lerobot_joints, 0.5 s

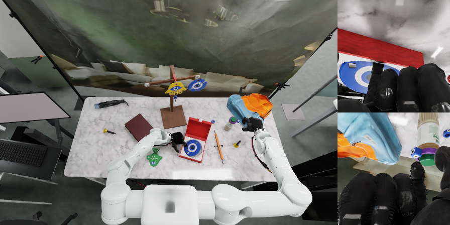R joints -34 -3 6 -83 -10 -6 -14, 488 -493 209, 14 40 -91, -96 27 -3, 24, tips -23 -148 181, -17 -171 175, -14 -128 91, -2 -131 77, 6 -133 70. L joints 55 -71 -31 -68 58 -40 -12, 386 -67 36, -52 -16 -84, 59 -78 -22, 57, tips -51 129 198, -33 192 200, -29 126 96, -17 127 82, -2 122 75. Camera -26 -5 1291, 49 2 -87, 1 -100 -1
{"right_j1.pos": -33.8, "right_j2.pos": -3.2, "right_j3.pos": 5.7, "right_j4.pos": -83.1, "right_j5.pos": -9.9, "right_j6.pos": -5.8, "right_j7.pos": -13.8, "right_grip.pos": 25, "right_thumb_x.pos": -22.5, "right_thumb_y.pos": -148.3, "right_thumb_z.pos": 180.8, "right_index_x.pos": -17.3, "right_index_y.pos": -171.5, "right_index_z.pos": 174.6, "right_middle_x.pos": -13.6, "right_middle_y.pos": -127.5, "right_middle_z.pos": 90.8, "right_ring_x.pos": -2.1, "right_ring_y.pos": -131.0, "right_ring_z.pos": 76.9, "right_little_x.pos": 6.1, "right_little_y.pos": -132.6, "right_little_z.pos": 70.4, "left_j1.pos": 54.6, "left_j2.pos": -71.3, "left_j3.pos": -30.8, "left_j4.pos": -68.4, "left_j5.pos": 58.4, "left_j6.pos": -40.1, "left_j7.pos": -12.2, "left_grip.pos": 59, "left_thumb_x.pos": -51.3, "left_thumb_y.pos": 129.1, "left_thumb_z.pos": 198.4, "left_index_x.pos": -32.7, "left_index_y.pos": 192.1, "left_index_z.pos": 199.9, "left_middle_x.pos": -28.9, "left_middle_y.pos": 126.1, "left_middle_z.pos": 96.3, "left_ring_x.pos": -17.1, "left_ring_y.pos": 126.8, "left_ring_z.pos": 81.6, "left_little_x.pos": -2.1, "left_little_y.pos": 122.1, "left_little_z.pos": 74.7}

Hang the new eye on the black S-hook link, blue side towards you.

{"right_j1.pos": -33.8, "right_j2.pos": -3.2, "right_j3.pos": 5.7, "right_j4.pos": -83.1, "right_j5.pos": -9.9, "right_j6.pos": -5.8, "right_j7.pos": -13.8, "right_grip.pos": 28, "right_thumb_x.pos": -22.4, "right_thumb_y.pos": -148.3, "right_thumb_z.pos": 180.8, "right_index_x.pos": -17.2, "right_index_y.pos": -171.4, "right_index_z.pos": 174.5, "right_middle_x.pos": -13.6, "right_middle_y.pos": -127.5, "right_middle_z.pos": 90.8, "right_ring_x.pos": -2.1, "right_ring_y.pos": -131.0, "right_ring_z.pos": 77.0, "right_little_x.pos": 6.1, "right_little_y.pos": -132.6, "right_little_z.pos": 70.4, "left_j1.pos": 54.0, "left_j2.pos": -71.9, "left_j3.pos": -29.2, "left_j4.pos": -66.2, "left_j5.pos": 59.1, "left_j6.pos": -39.9, "left_j7.pos": -9.7, "left_grip.pos": 62, "left_thumb_x.pos": -51.1, "left_thumb_y.pos": 129.3, "left_thumb_z.pos": 198.4, "left_index_x.pos": -32.5, "left_index_y.pos": 191.8, "left_index_z.pos": 199.8, "left_middle_x.pos": -28.9, "left_middle_y.pos": 126.1, "left_middle_z.pos": 96.3, "left_ring_x.pos": -17.1, "left_ring_y.pos": 126.8, "left_ring_z.pos": 81.6, "left_little_x.pos": -2.1, "left_little_y.pos": 122.1, "left_little_z.pos": 74.8}
